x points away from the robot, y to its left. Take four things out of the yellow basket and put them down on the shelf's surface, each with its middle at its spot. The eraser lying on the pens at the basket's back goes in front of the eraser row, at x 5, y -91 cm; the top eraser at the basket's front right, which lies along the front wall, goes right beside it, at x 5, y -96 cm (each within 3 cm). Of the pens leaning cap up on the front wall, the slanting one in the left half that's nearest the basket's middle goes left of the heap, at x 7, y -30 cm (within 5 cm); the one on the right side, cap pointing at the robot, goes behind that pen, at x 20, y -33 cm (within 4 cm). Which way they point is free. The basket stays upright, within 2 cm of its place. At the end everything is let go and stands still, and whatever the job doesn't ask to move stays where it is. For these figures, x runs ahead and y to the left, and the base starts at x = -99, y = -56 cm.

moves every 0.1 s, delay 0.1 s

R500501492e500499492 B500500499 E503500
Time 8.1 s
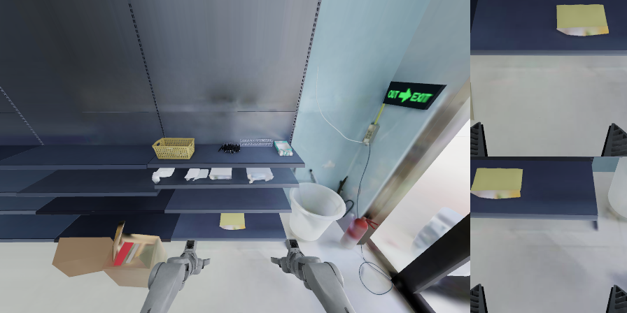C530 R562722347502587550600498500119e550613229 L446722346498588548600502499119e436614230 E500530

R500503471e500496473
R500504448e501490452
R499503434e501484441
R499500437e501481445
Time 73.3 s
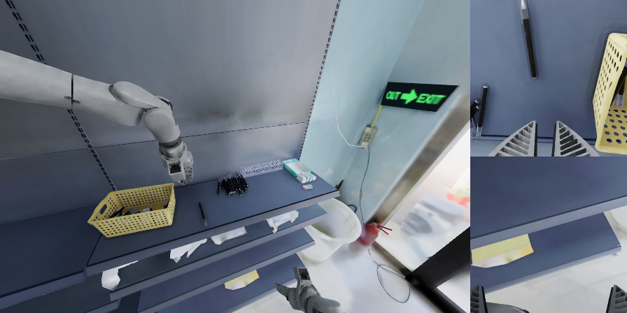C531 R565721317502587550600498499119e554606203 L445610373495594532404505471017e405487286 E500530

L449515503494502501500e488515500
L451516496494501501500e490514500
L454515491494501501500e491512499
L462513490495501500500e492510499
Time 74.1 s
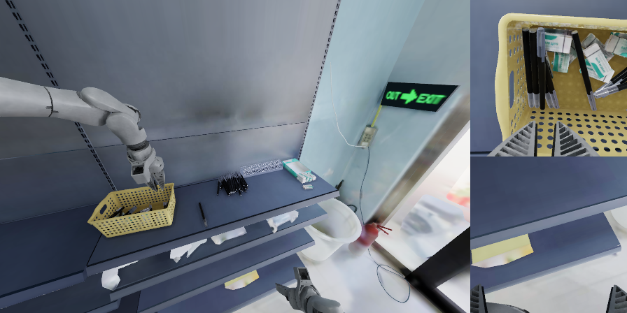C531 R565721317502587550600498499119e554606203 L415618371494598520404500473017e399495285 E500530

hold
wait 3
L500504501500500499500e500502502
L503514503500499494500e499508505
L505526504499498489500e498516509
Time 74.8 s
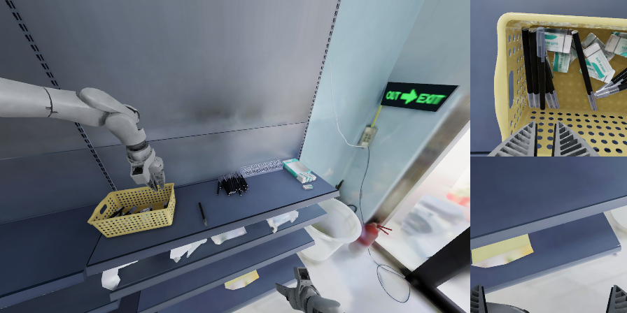C531 R565721317502587550600498499119e554606203 L415619371497598521404502473017e398496286 E500530

L503535502498497485500e497522512
L501539498497496483500e497526512
L498538494497495483500e496528511
L496534491497495485500e496526509
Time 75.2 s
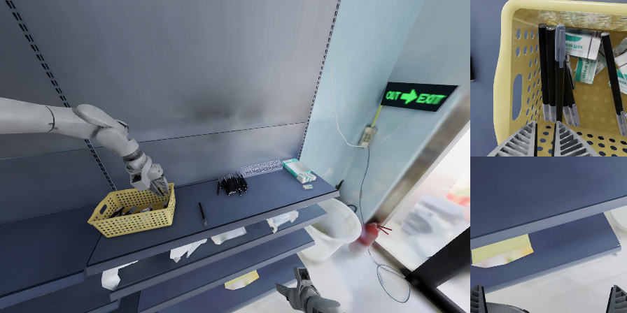C531 R565721317502587550600498499119e554606203 L418631373518596520408523469017e397504290 E500530

L494527490497495489500e497521506
L495518492498496493500e498513503
L497509495499498497500e499506501
L498503497
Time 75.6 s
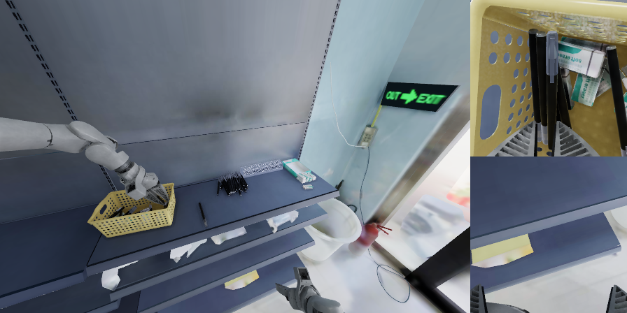C531 R565721317502587550600498499119e554606203 L417639371530593519414535464017e396511292 E500530

L499501499
L499501499
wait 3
L500503499
L500504500
L500504500
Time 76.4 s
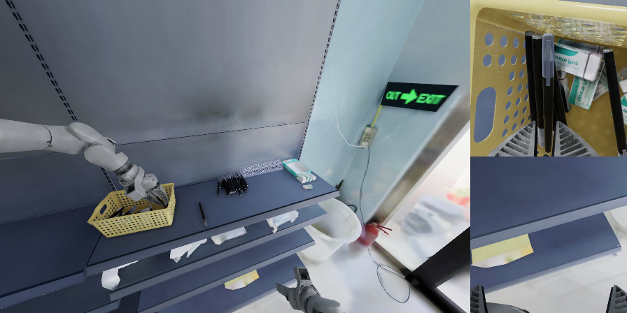C531 R565721317502587550600498499119e554606203 L417640370531593518414535463017e396511292 E500530

L500503501
L500502502
L501502502
L501503503
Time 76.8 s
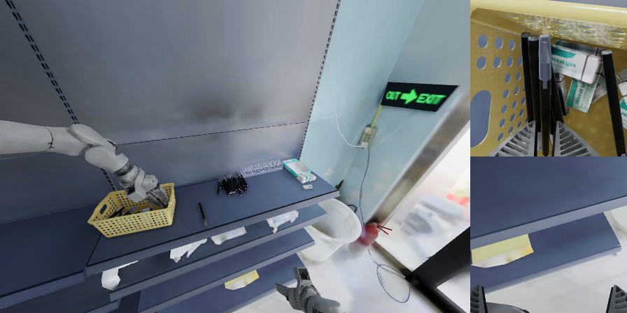C531 R565721317502587550600498499119e554606203 L417641370531593518414535463017e396512292 E500530

L501503503
L500501503
L500501503
L500502503
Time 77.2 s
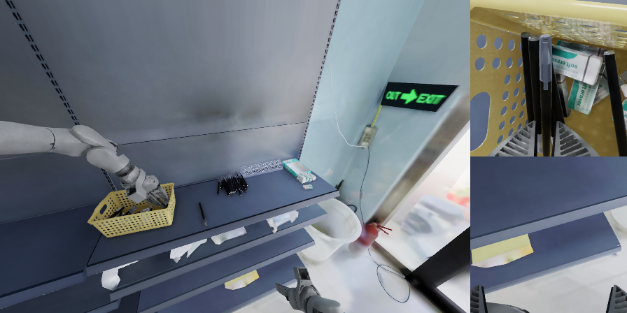C531 R565721317502587550600498499119e554606203 L417642370531593518414535463017e397512293 E500530

L500503502
L500502502
L500502502
L500503501
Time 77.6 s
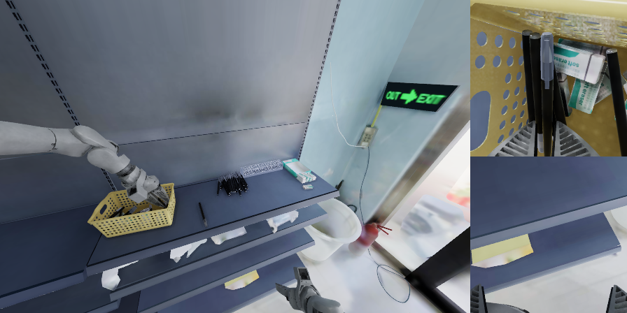C531 R565721317502587550600498499119e554606203 L418642371531593518414536463016e397513293 E500530

L500504501
L500503501
L499503500
L499502500
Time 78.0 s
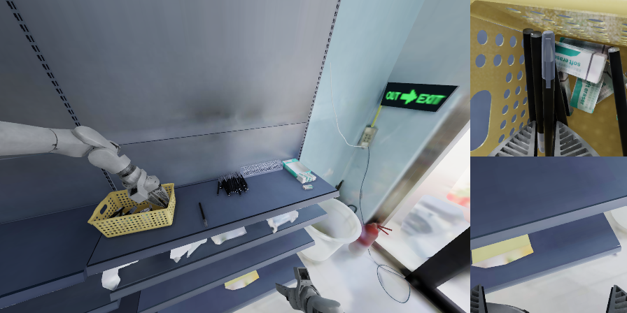C531 R565721318502587550600498499119e554606204 L418643371531593519414536463016e397513294 E500530

L499502500500500501495
L499502500500500501495
L499502500500500501495
L499502500500500500495
L500501500500500500495
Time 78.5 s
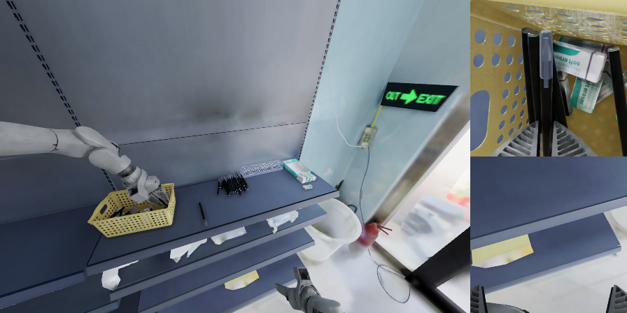C531 R565721318502587550600498499119e554606204 L418643371530593519414535463011e397513294 E500530

L500501500500500500495
L499501500500500500495
L499501500500500500495
L500501500500500500507
hold
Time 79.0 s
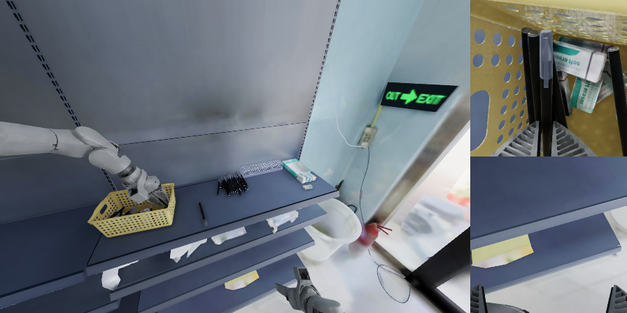C531 R565721318502587550600498499119e554606204 L418643371531593519414536463010e397513294 E500530

hold
hold
L499499499498500500500
L498496499495500499500
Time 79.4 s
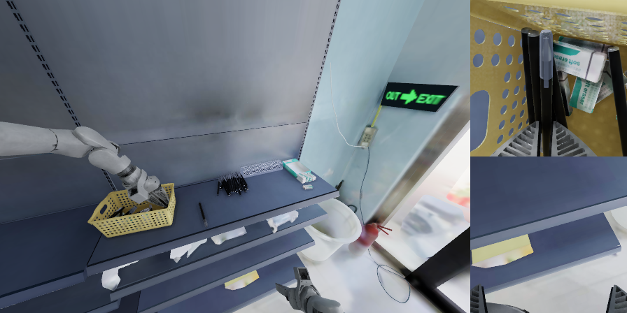C531 R565721318502587550600498499119e554606204 L418643371531593519414536463010e398513294 E500530

L497494499494499499500
L499494499494499499500
L497494498494497500500
L495494498494495501500
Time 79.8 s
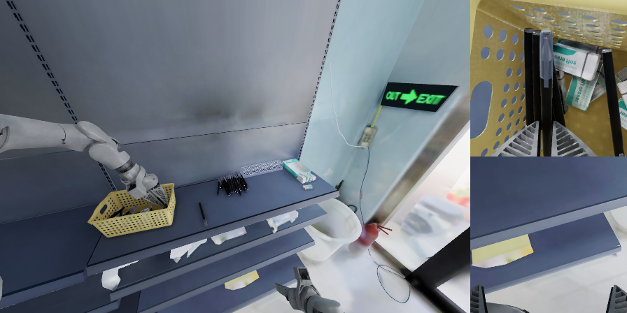C531 R565721318502587550600498499119e554606204 L416641371531594512415534459010e402514300 E500530

L493494498495495502500
L493493499496495502500
L493490499496493504500
L492487500496492505500
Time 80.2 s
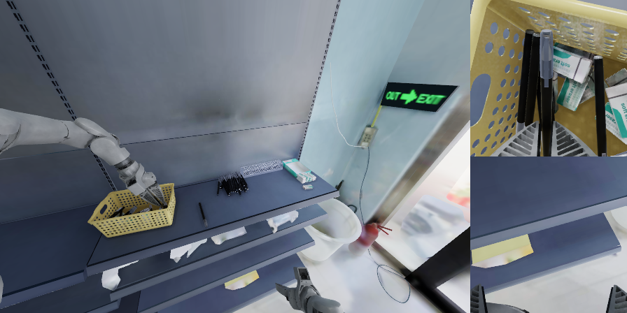C531 R565721318502587550600498499119e554606204 L413639368528596507418527449010e405514302 E500530

L494484503498492506500
L493485503498492507500
L496482504500494505500
L497481504501497503500
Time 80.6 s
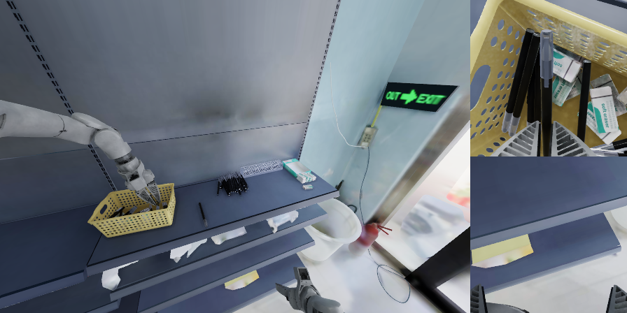C531 R565721318502587550600498499119e554606204 L409635367518598504423517439010e405508299 E500530

L498481504501497502500
L499483504503498503500e488490483
L501482504504500502500e484490479
L500483502504500501500
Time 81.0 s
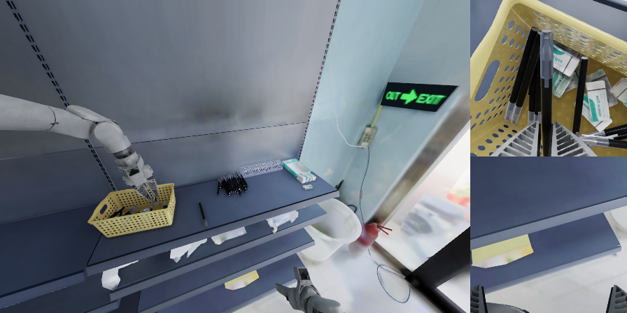C531 R565721318502587550600498499119e554606204 L408629368514599507423515438010e402503294 E500530

L499483502504501502500
L500482502504501503500
L500481503505501502500
L500486503504500501500e490498485
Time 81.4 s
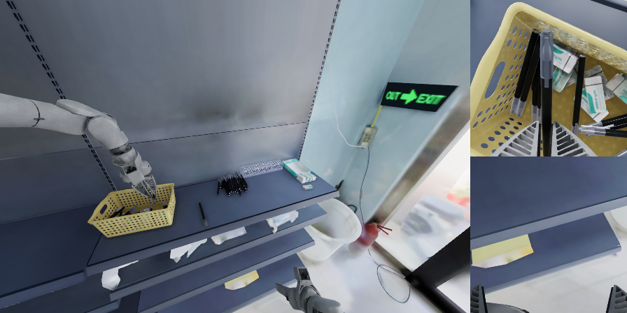C531 R565721318502587550600498499119e554606204 L408623367511599511422515440010e398500287 E500530

L501486503505501502500
L501485501506503504500
L502482502507504504500
L502484503506503503500
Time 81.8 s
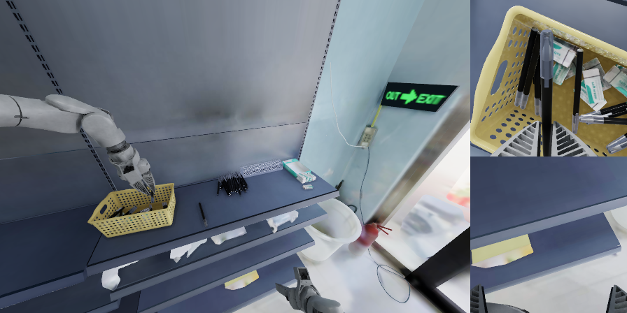C531 R565721318502587550600498499119e554606204 L408619367507598518419516444010e393498280 E500530

L502486502505503502500e488505481
L502487502505503503500e488507481
L502493500503501501500
L502496502
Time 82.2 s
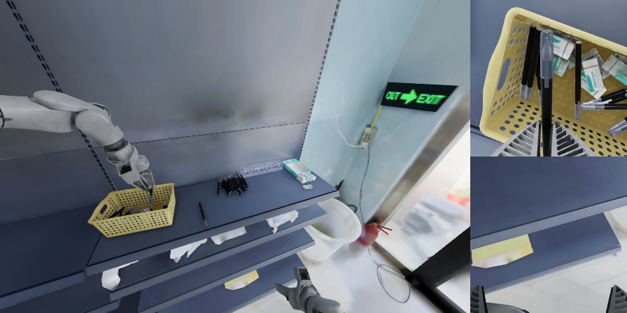C531 R565721318502587550600498499119e554606204 L408614367504597524416516448010e389500273 E500530

L499498502
L499498501
L499498501
L499498501
hold
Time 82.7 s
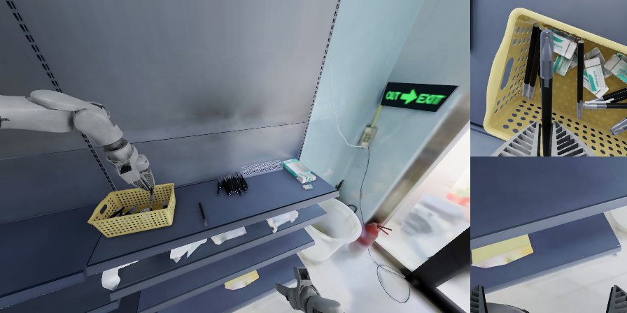C531 R565721318502587550600498499119e554606204 L408614368504597525416517448010e389500272 E500530

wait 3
L500500503500500501500e502499503
L499499511501500503500e507493511
L499498522501500507500e516487522
L504498533501500509500e526484534
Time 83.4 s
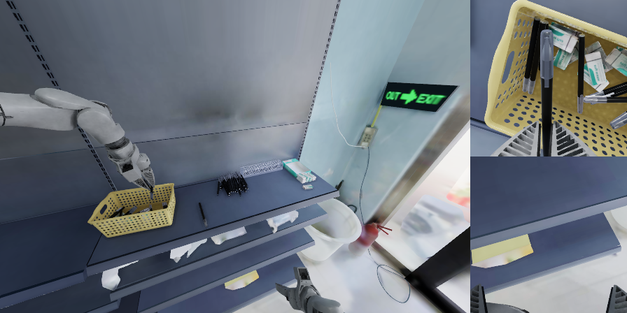C531 R565721318502587550600498499119e554606204 L408613371500597526416514448010e391498275 E500530

L516503540502501510500e536485543
L530508545502503511500e544489549
L547514547502506510500e551495552
L562524542502507508500e556503551
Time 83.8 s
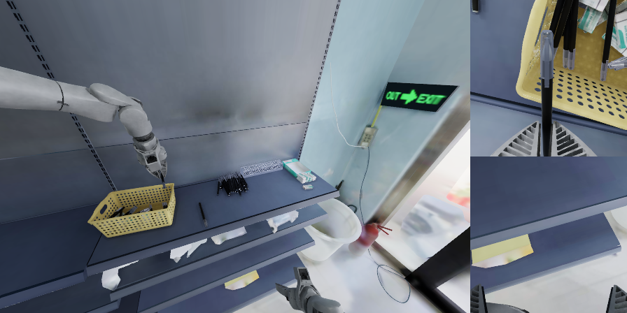C531 R565721318502587550600498499119e554606204 L416612388487595530413504450010e406493291 E500530

L574531535502508506500e557510546
L580534525502509504500e555515539
L577535515501509502500e548517530
L564530507500507500500e538516522
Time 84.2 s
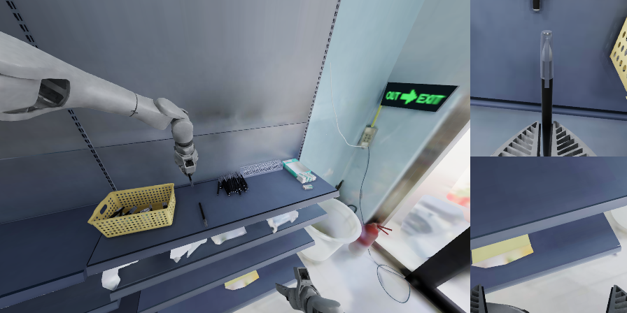C531 R565721318502587550600498499119e554606204 L444622402484592535408499460010e426496307 E500530

L541521502500504500500e524511513
L518510500e510505505
L506504499
L503502499
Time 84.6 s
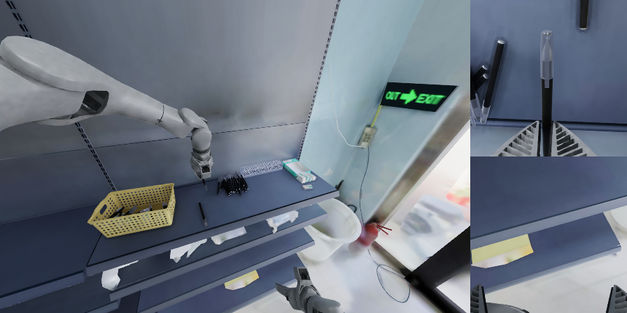C531 R565721318502587550600498499119e554606204 L457628403485592537407499464010e435500312 E500530

L503502499
L503502499
L503502499
L503502499
L502501500
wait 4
L500521501e502513506
L500560501e507537516
L499571499501500501500e508544517
